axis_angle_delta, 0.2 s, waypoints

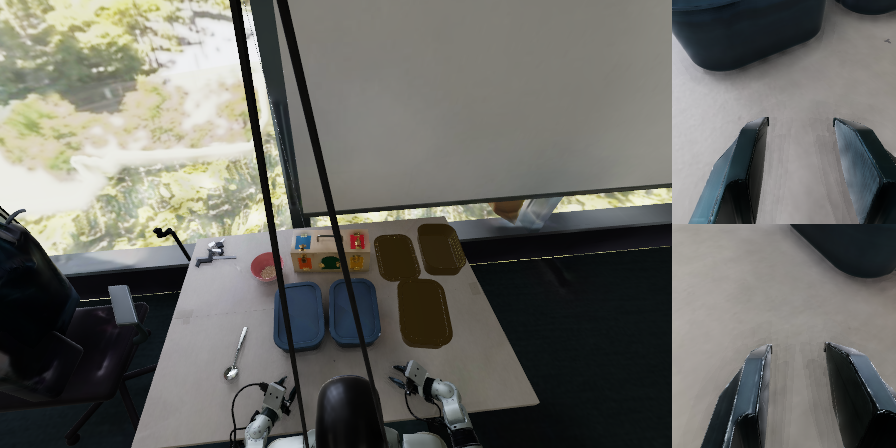R 225 -145 31, 47 76 -45, 86 -51 3, 27. L 208 178 28, 84 -39 -38, -43 -90 -3, 37. Camera -65 19 1007, 70 0 -72, -2 -100 -2

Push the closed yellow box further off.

right position: 0.6 -1.2 0.8; rotation: -0.77 -0.59 -0.26 11.9; gripper: 2.4
left position: 0.9 2.5 0.3; rotation: 0.12 0.85 0.51 4.1; gripper: 3.6
